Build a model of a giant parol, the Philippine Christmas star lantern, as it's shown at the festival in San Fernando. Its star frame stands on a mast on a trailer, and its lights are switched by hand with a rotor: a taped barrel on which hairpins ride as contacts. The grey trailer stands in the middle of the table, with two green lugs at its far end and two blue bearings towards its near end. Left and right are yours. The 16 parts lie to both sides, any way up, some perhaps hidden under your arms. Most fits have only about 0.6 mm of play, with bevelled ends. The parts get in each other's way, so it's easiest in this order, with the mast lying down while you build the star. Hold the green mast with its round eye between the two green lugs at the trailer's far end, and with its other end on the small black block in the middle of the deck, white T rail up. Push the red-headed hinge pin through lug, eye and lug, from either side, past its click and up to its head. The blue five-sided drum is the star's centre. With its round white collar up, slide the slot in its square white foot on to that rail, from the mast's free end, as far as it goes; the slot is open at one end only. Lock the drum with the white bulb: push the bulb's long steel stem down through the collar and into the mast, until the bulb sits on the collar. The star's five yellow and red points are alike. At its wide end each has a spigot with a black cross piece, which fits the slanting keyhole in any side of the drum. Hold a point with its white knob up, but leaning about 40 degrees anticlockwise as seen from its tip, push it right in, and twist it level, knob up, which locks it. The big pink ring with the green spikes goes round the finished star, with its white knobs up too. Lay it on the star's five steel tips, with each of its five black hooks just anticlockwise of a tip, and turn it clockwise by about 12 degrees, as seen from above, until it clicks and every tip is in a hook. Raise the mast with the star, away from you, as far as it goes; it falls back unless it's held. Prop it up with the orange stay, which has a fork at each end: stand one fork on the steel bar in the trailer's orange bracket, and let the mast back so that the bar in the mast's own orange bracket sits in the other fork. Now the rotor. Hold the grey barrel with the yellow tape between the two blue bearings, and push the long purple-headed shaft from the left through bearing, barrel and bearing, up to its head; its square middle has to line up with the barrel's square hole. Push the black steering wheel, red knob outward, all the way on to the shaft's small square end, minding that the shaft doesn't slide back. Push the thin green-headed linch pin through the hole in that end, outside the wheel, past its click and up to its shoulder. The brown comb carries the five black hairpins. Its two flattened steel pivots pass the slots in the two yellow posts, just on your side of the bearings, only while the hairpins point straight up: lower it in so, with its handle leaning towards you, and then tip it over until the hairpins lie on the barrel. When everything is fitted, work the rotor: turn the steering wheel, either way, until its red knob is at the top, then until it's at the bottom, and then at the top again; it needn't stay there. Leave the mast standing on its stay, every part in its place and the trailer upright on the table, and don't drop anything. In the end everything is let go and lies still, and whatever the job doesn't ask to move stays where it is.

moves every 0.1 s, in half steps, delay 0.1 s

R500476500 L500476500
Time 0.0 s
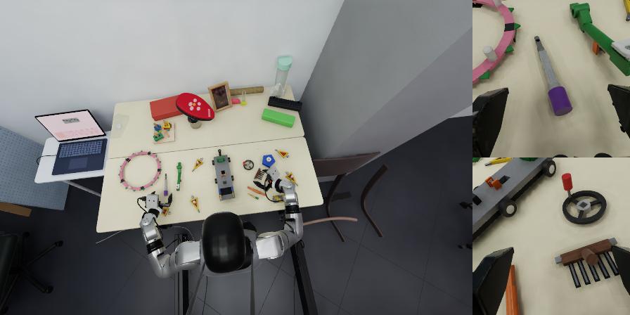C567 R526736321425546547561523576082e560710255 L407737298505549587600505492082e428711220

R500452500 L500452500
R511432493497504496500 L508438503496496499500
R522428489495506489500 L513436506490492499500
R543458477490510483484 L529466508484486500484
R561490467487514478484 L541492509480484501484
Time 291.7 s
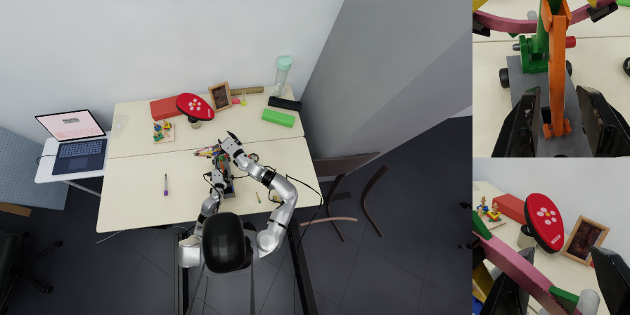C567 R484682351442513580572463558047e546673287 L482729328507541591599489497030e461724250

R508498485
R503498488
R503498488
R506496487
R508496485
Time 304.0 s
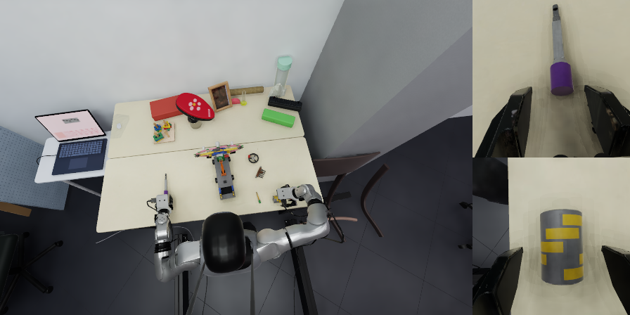C567 R553742293450586494487500599066e571674260 L407744296473554579596524516043e430712217

R490516497 L502508514
R490518497 L502508516
R490514497 L502506514
R494510497 L505502511
R496506498 L507502507
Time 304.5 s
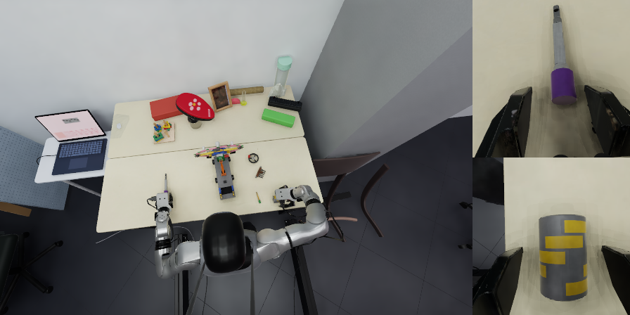C567 R552745293450587494487500599066e571676261 L406745299473554580596524516043e430713220

R496504498 L507502505
R496504498 L508502503
R496504498498498500460 L506502503500500498460
R498502500500498500460 L506502503500500498460
R500502500500498500460 L504500502500500500472
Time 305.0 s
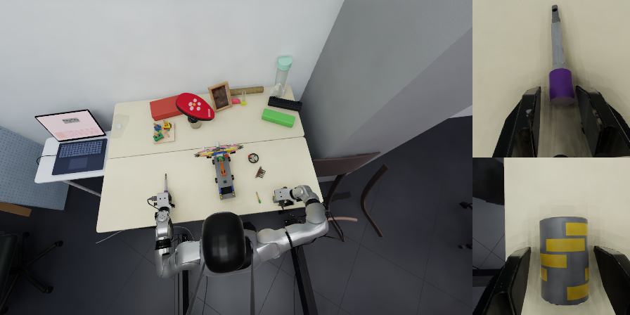C567 R551745292450586493487500599036e571676261 L407746299473554580596524516019e430713220

R500500500500500500465 L503500504500500500482
R500500500500500500466 L504500502500500500482
R500500500500500500466 L502500502500500500482
hold
hold
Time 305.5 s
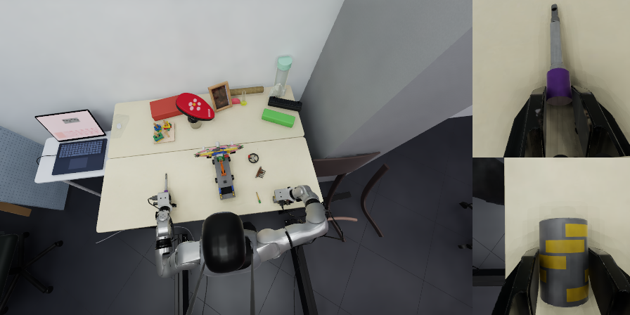C567 R551746292450586493486500599036e571676261 L407746299473554580596524516020e430713220

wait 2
R500484500 L500484498
R500468498 L500468498
R479448505496498501490 L504456501500508498490
R458438513492498503490 L506452503500514498490
R435448520490496503490 L512468503499522496490
R427464519488496502490 L518482504499526494490
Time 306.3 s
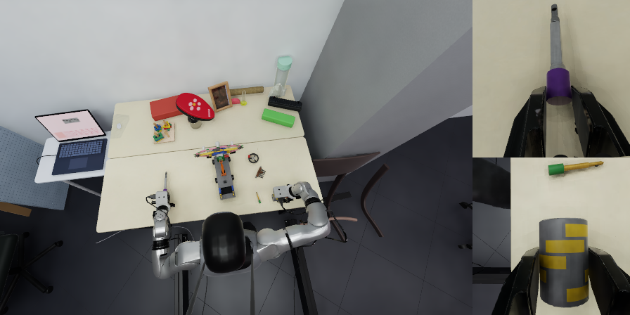C567 R548737294451587490485503599036e570672261 L408739299478555580597524510020e428710220

R423474519488496502490 L518492504499528494490
R421476518489498505490 L520492504499528494490
R419476518491498505490 L522494503499528494490
R421476518492498503490 L524496503499528494490
R419476516494498503490 L524498503499528494490
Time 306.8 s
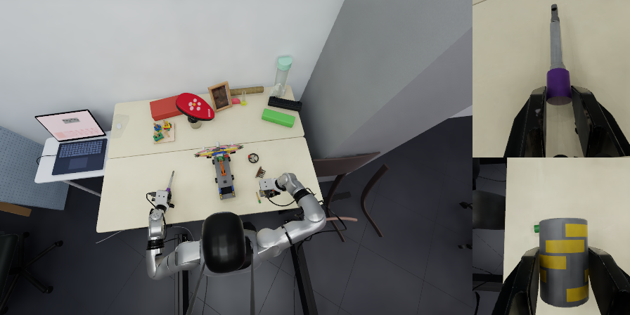C567 R531732298450585481483511598036e567673267 L413738300498557582597519489020e424706220

R418476514494498503490 L524498503499528496490
R420476512494498503490 L526496503501528496490
R418476514494500501490 L526494503501528496490
R418476512496500501490 L526494503501528496490
R418476512496500501490 L524494503499528496490
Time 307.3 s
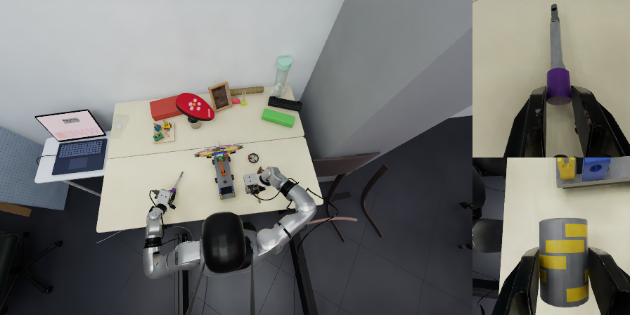C567 R512729300451583474480518596036e559675277 L420738301520558579593514466020e422704222

R418476510496500501490 L526494501499528496490
R416476510496502499490 L526494499499528496490
R418478510496502499490 L527496497501528496490
R418490508496504498490 L527496497501528496490
R419504506495504495490 L527494497501530496490
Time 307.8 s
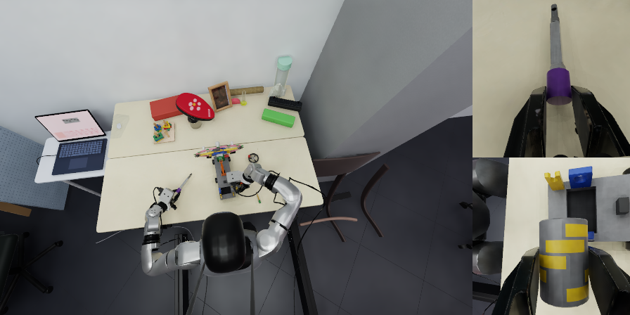C567 R495727301453583469480524595036e548676286 L427738301539558571584510447020e421703225

R425508505495504495490 L525494497499528496490
R455500508 L529494496499532494490
R483494510 L533494492499536494490
R493490507e500504500 L537494491499540494490
R491488505 L538494487499542494490
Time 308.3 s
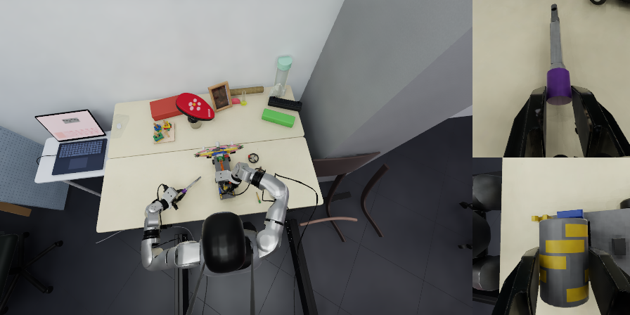C567 R486729301455583467483528594036e538677290 L434737300556557560570506429020e420703229

R491488505505498505490 L536494486499542494490
R488486502505498505490 L536494484499542494490
R492490501 L524496489499526494490
R494492501 L522496489499524494490
R498496502 L521494491501524494490
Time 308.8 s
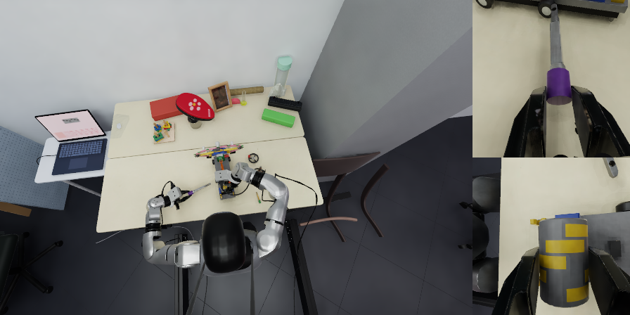C567 R485728301454583469483526595036e538678290 L443737297573555540547502412020e420703235

L521492495501526494490
L513496496501516496490
L509496495501512496490
L511494495501514496490e495486511
L515492496502516496490e494484517
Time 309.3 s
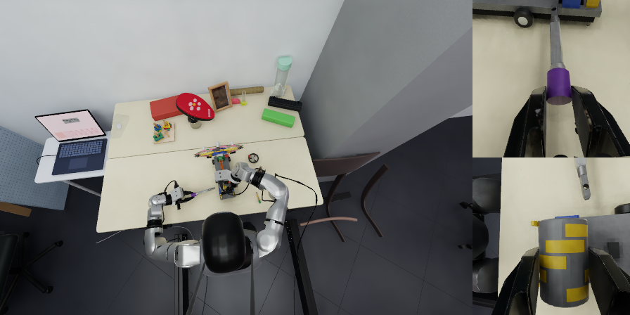C567 R485728302454583469483526595036e538678290 L447736295580554528533500406020e421704239

L515492496501516494490
L515492496501514494490
L508490501501510496490
L504492501502504496490
L499492504
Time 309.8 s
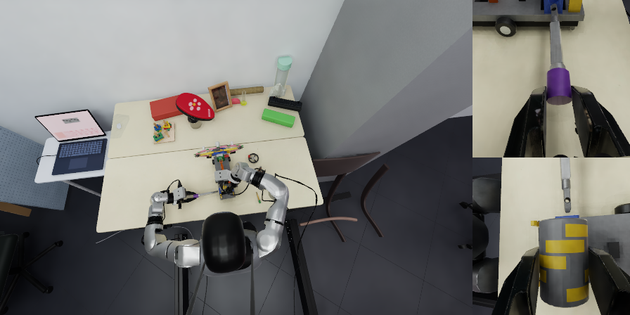C567 R485728301454583469483526595036e538678290 L450736294583553519523499403020e420703242

L499492504
L499492504
L498492504
L498494504
L498496504
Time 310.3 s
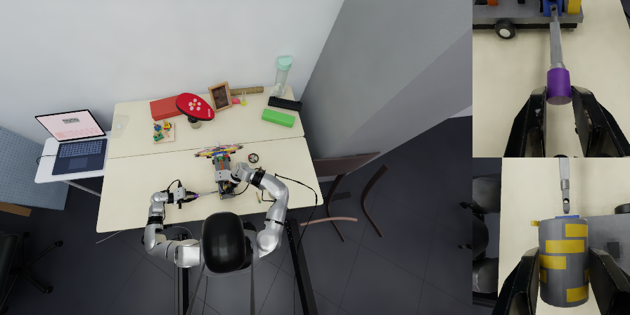C567 R485728301454583469483526595036e538678290 L450736294583552519522499403020e420703242

L500496502
hold
hold
hold
hold
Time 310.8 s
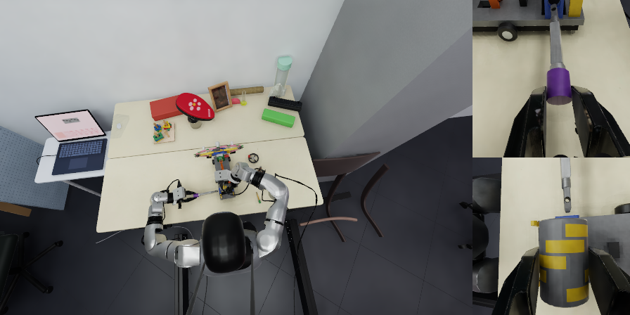C567 R485728301454583469483526595036e538678290 L450735294584551519523500403020e420703242

R500504498500496498490
R500508498502494498490
R500510500502494498490
R502512500
R502514500
R502516500
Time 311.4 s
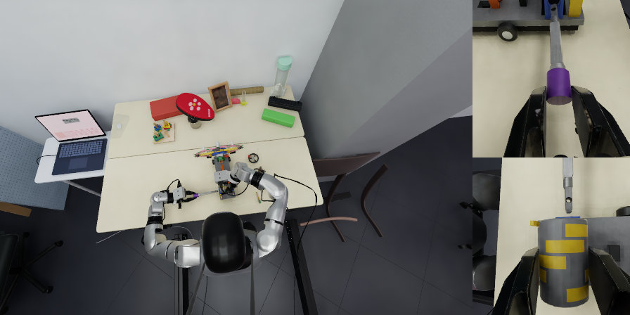C567 R485729301455584468480525595036e538679290 L450735294584551519523500403020e420703242

R500518500
R500520500
R502516500
R500516500
R500518500
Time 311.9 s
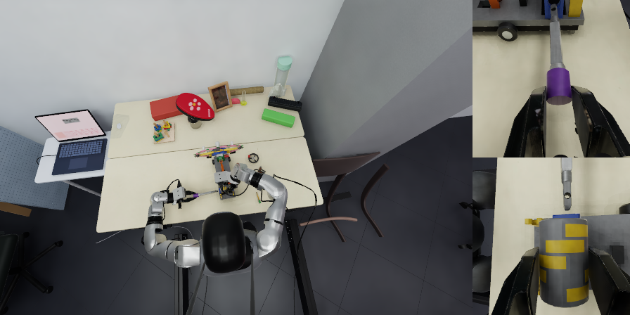C567 R485732301456584468480525595036e537680290 L450735294584551519523500403020e420703242

R500516500
R500516500
R500518500
R500516498
R500514498
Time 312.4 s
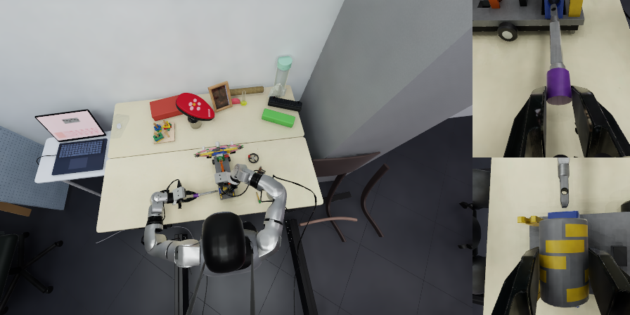C567 R485735301456584468480525595036e537682290 L450735294584551519523500403020e420703242

R500514498
R500512498
R500508498
R500504498
R500504498
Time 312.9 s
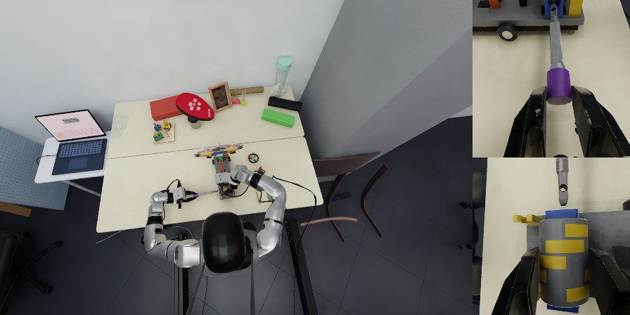C567 R485736301456584468480525595036e537683289 L450735294584551519523500403020e420703242

hold
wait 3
L502498502500502502490
R500500500 L506494503499502504490
L506494503
L506498501
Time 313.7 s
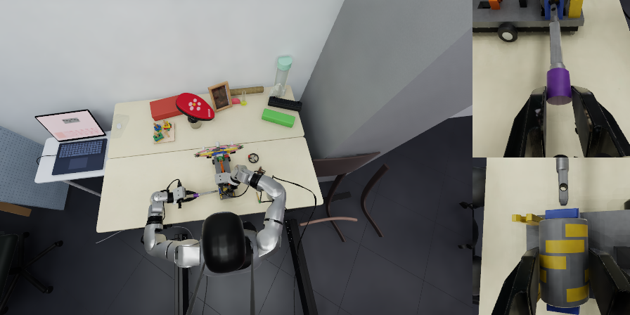C567 R485737301456584468480525595036e537683289 L450734294583552519522500402020e420702242

hold
hold
hold
hold
L502500500
L504500501501502504490
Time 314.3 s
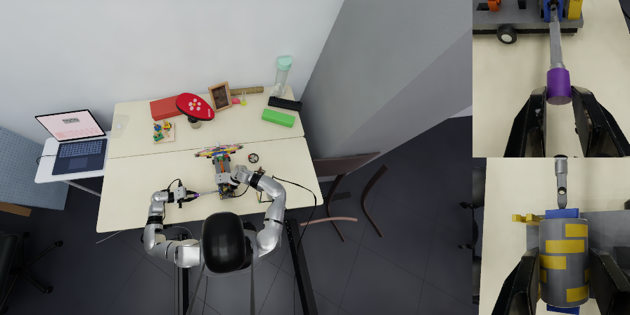C567 R485737301456584468480525595036e537683289 L451734294583552518522500402020e420702242

L508498501
L510500503
L512500503
L514500504e494486503
L518500504e494486503
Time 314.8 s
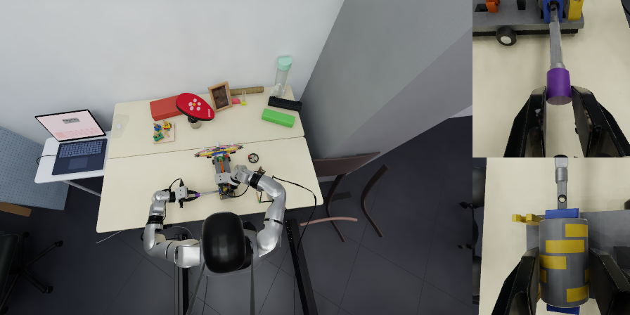C567 R485737301456584468480525595036e537683289 L452734295582554518521501402020e420701242

L520498503
L520498503
L520498503
L518498502
L516498502
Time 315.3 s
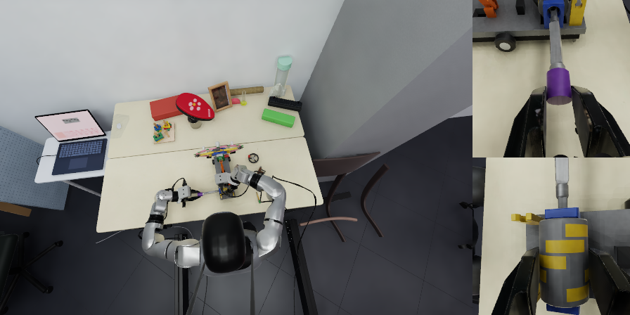C567 R485737301456584468480525595036e537683289 L455734295582555518521501402020e419700242

L518498502
L520500504
L520500504
L518500504
L518500504
